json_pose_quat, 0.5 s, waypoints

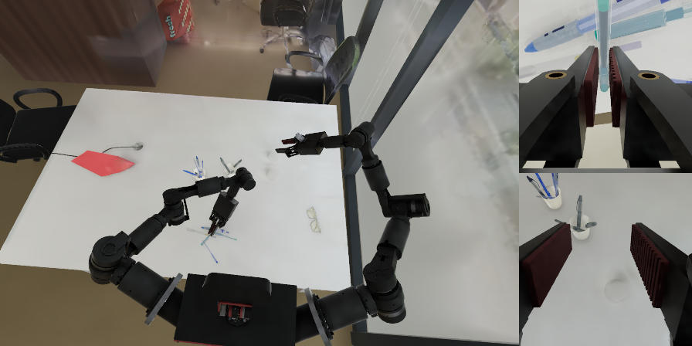R 609 -88 362, 31 68 -67, 91 -43 -1, 47. L 286 209 29, -58 37 -73, -54 -84 0, 8. Camera -91 -42 1367, 48 3 -88, 10 -99 2
{"right": {"position": [0.609, -0.088, 0.362], "rotation": [0.223, -0.772, -0.488, -0.341], "gripper": 0.047}, "left": {"position": [0.286, 0.209, 0.029], "rotation": [0.103, -0.891, 0.264, 0.354], "gripper": 0.008}}

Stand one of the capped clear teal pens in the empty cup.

{"right": {"position": [0.611, -0.090, 0.364], "rotation": [0.222, -0.773, -0.487, -0.339], "gripper": 0.049}, "left": {"position": [0.287, 0.211, 0.216], "rotation": [-0.109, -0.925, 0.261, 0.255], "gripper": 0.003}}
